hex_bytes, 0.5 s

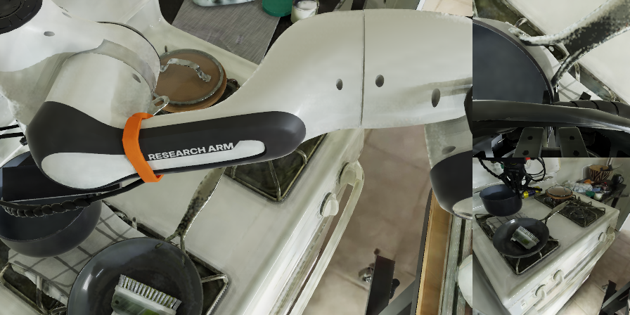R -229 627 353, -3 100 0, 99 3 12, 5. Camera 785, 0 84 55, 100 0 0

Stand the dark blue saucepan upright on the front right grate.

A37A2F8138157F3790FFD
